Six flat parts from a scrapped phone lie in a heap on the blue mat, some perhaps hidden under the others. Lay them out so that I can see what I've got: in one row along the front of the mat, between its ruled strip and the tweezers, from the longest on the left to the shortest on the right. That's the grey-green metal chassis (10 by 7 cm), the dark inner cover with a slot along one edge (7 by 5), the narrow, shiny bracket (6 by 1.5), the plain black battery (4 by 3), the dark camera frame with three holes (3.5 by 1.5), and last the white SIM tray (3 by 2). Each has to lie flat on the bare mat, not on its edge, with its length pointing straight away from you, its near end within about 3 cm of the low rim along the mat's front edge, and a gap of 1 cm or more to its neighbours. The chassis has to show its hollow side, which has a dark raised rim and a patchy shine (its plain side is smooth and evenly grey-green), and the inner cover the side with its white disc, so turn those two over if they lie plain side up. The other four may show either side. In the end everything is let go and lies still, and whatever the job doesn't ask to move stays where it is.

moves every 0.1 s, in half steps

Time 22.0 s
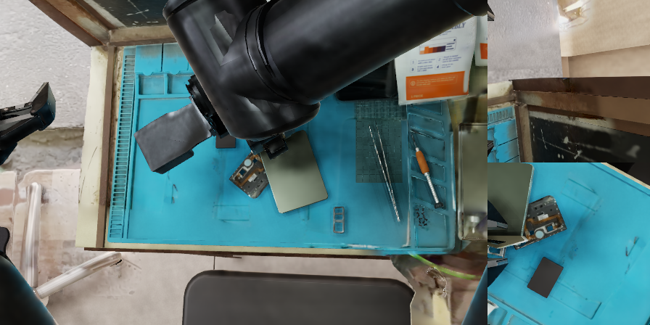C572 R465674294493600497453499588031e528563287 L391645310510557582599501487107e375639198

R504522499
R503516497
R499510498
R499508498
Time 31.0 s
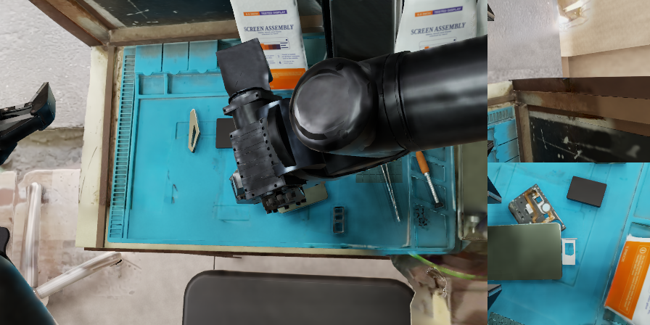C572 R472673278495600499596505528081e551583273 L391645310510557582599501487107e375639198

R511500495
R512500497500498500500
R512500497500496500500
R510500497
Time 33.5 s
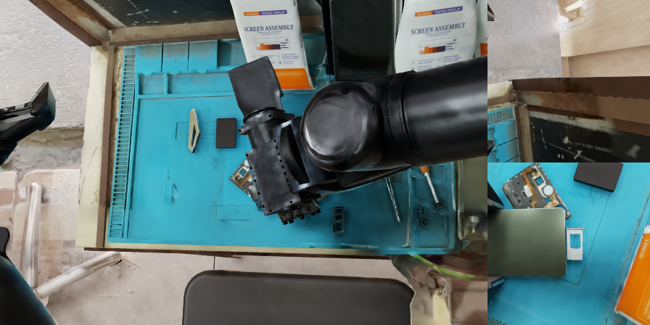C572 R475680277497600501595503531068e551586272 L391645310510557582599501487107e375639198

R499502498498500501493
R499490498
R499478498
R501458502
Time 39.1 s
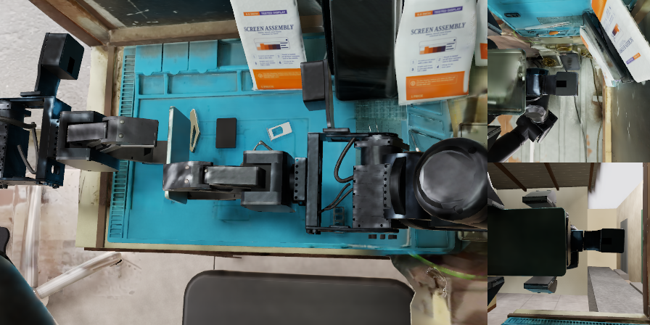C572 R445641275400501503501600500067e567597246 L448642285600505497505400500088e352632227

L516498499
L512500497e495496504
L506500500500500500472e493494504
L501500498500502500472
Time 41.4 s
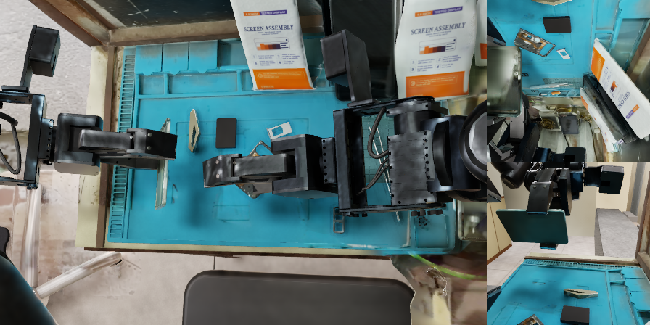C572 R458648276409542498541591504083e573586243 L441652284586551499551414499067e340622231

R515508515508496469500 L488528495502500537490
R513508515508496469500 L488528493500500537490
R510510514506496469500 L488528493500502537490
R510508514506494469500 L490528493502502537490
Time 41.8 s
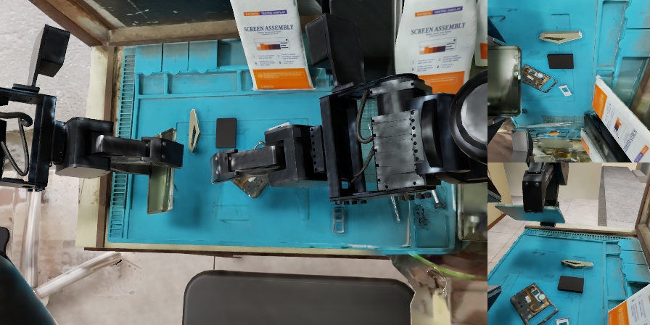C572 R462652279422563497562578508083e572584246 L437658283567574499574433499067e339621234

R510508514505494467467 L490526495502500537490
R508508514506494469467e486508523 L492526494502500537490
R508510512506494469476e484510525 L492526494500502535490
R509514510504496470494 L492526494500502535490
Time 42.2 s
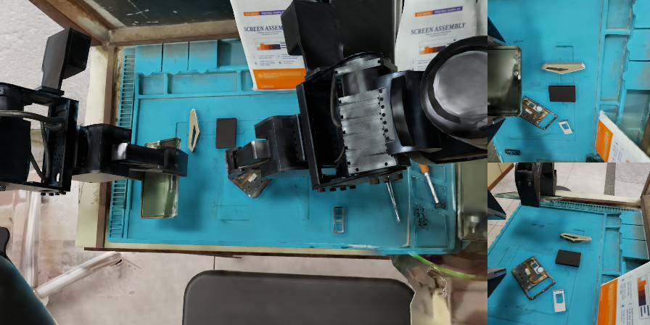C572 R465655281440580497579559513051e569585252 L434665282544590500590456499067e342622239

R509512510504496470500 L493526496502502537490
R510510512504494470500 L493526496502502537490e518498541
R510512512503494468500 L494526495502500535490e517492545
R510514514505494467500 L487528498503502539490
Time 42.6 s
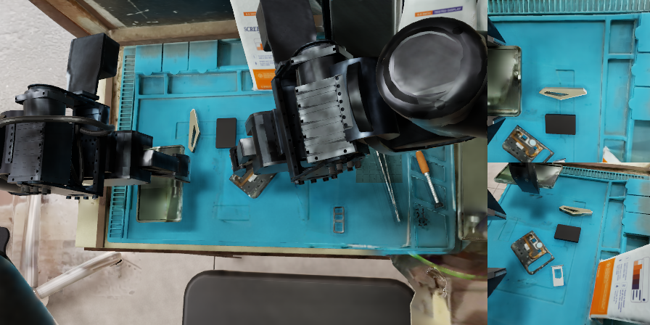C572 R468658283462592497591538517051e564585259 L431671281517599500599483499067e346621247

R508512512506494469500 L494530495501502533490
R508510512504496472500 L490530501503502530490
R505506509503498482500 L490522503502502520490e508456562
R504506507501496483500e480512518 L495516504502504508490e504472536
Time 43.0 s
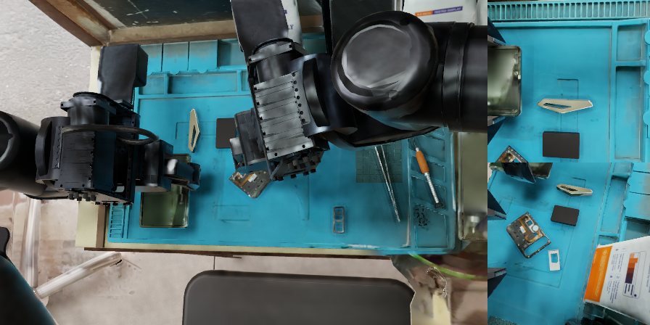C572 R470661285480598499596520520051e559586265 L430676280501600500600499499067e348614259

R509510508502496479500e475512522 L500516506
R502508506501498483500 L497518505
R501506502501498489500 L501514502
R502502506501498489500 L502512499e500478523
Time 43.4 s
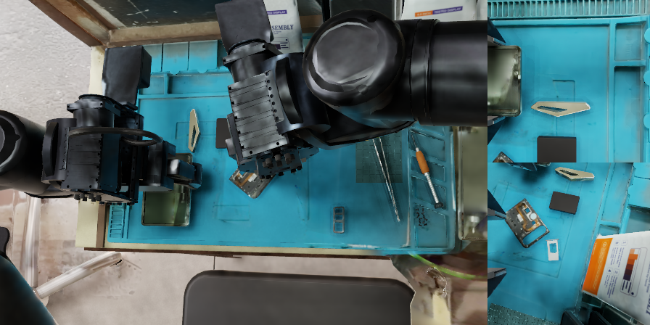C572 R471662285491600499597509522051e555587269 L430678280500600501600500498067e348612261

R506504505502498487500 L502512499e499472527
R504504505502498485500 L495510506
R503502503503498489500e480478524 L499508502
R499500504e487470520 L499508502
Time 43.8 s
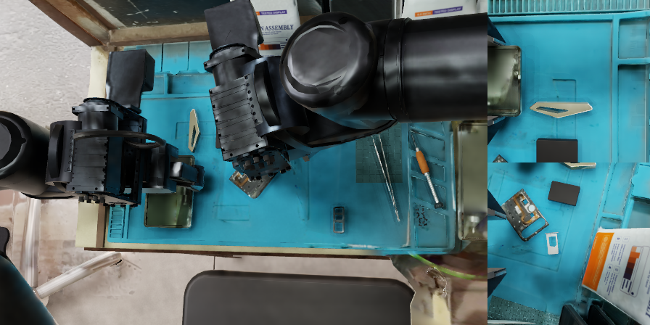C572 R472664286500600500597500523051e551586272 L429680280500600501600500498067e348609264

R502496506 L501508502e503482518
R499496504 L501506502500500500514e503482518
L499502504501500502511
L502500501500500500508
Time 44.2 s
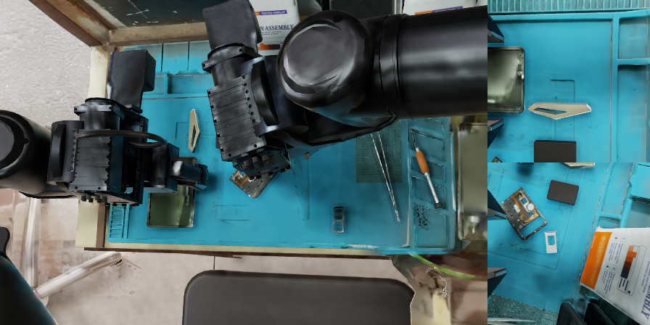C572 R472663286500600501597500523051e551584273 L429681280500600501600500498077e348607266

hold
hold
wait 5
L500486500
L500472500
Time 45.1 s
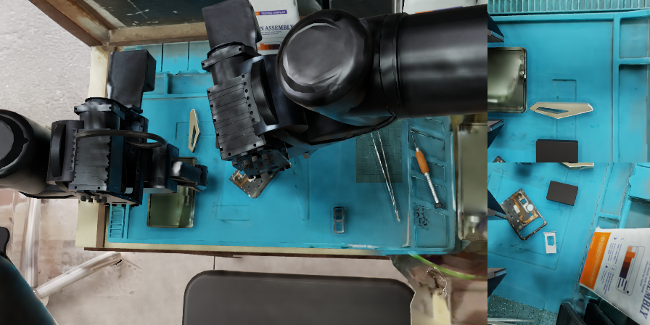C572 R472663286500600501597500523051e551584273 L429680280500600500600500498077e347606266

R498502499500510500509 L480456504
R494504500500522500509e497492503 L460448505e460448499
R496504495498520499506e497490505 L458454506e463444500
R495504497499518498500 L450466508
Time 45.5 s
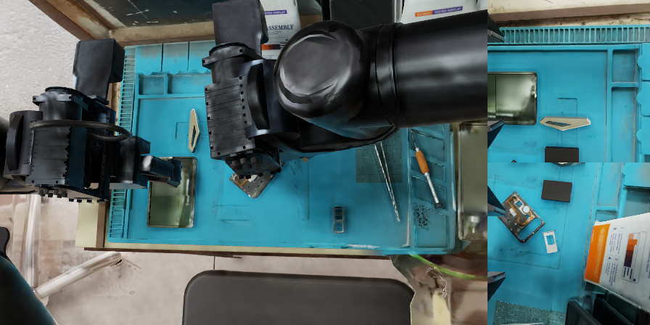C572 R470664286500600501599500510058e551583273 L422671280500600500600500498077e341598265

R492506500500522500500 L437476506
R490508493498524501500 L428478504
R490508493500526500500 L430476503
R488508493500524500500e488500510 L431476505
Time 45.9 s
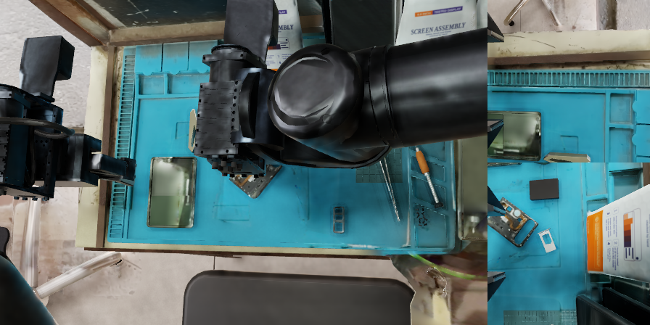C572 R468665286500600501600500491058e550585273 L408667281500600500600500498077e331590257

R488510493498524499500e485496513 L431478505
R489506497499524498500 L431476505
R489506497500524500500 L431476505
R490508493498522501500 L437478506
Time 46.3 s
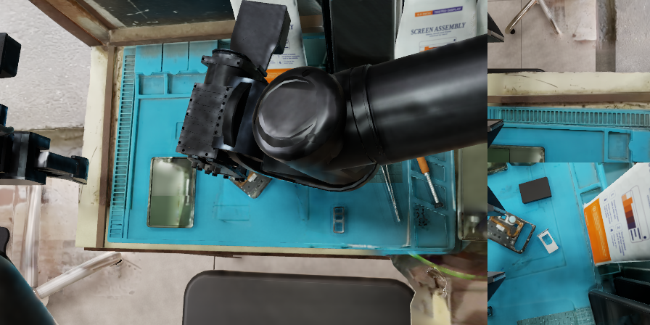C572 R466666286500600501596500473058e547586275 L395663281500600500600500497077e324583248

R494506493498514501500e488498510 L458486506
R490506493500516500500e484496511 L466488506
R489506499501522498500 L468488503
R488506495500520500500 L466488506
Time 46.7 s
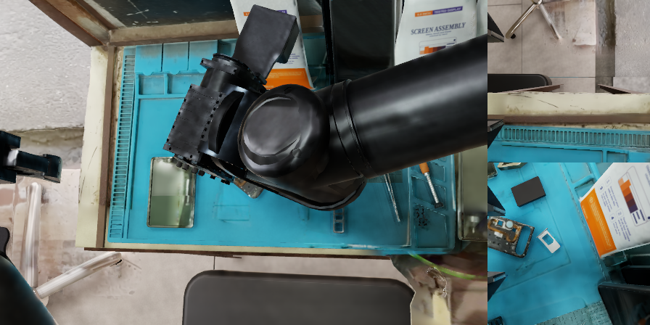C572 R464667286500600501591500460058e545587276 L387660281500600500600500498077e321580242

R494506493498512501500 L480492504
R494510493498514501500 L492496502
R491514496498518501500e483510507
R490516493498516501500e480508510
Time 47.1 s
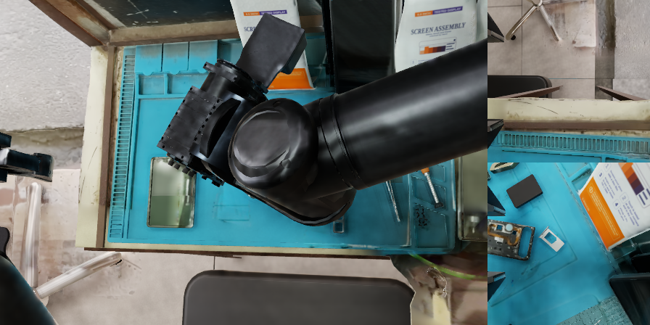C572 R463669285500600500586500449058e542590277 L385660281500600500600500498077e320579241

R493512496499514498500
R495508497499510498500
R494510495500512500500
R495512497500518500500
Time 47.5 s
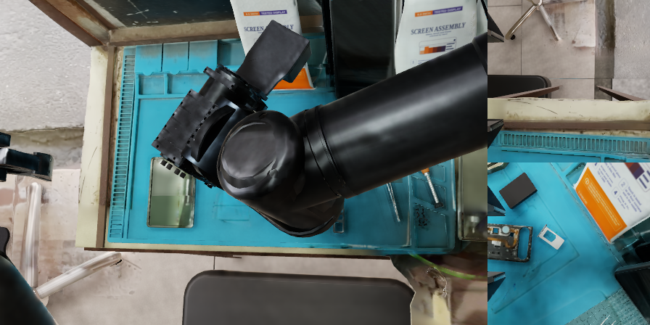C572 R462671285501600501580500440058e540591278 L385660281500600501600500498077e320579241

R493512496498518501500
R494508495498512501500
R497504497
R497502497
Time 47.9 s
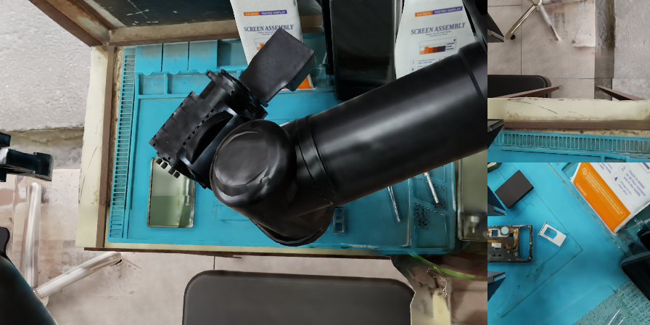C572 R461672285501600500576500435058e538594278 L385660281500600501600500498077e320579241

hold
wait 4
R500516500
R500530500
R501532498
